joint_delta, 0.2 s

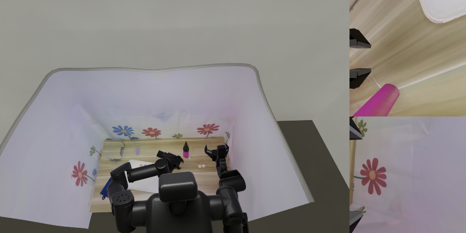R joints 21 -10 -14 -160 -23 62 -9, 402 -271 305, 95 -2 -30, -1 -100 4, 107. L joints -48 27 -82 -111 156 -45 61, 362 -43 70, 9 -36 -93, 84 -47 27, 36. Camera -113 5 1388, 57 -2 -82, -6 -100 -2

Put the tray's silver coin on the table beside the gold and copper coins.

L436589467497496652560502
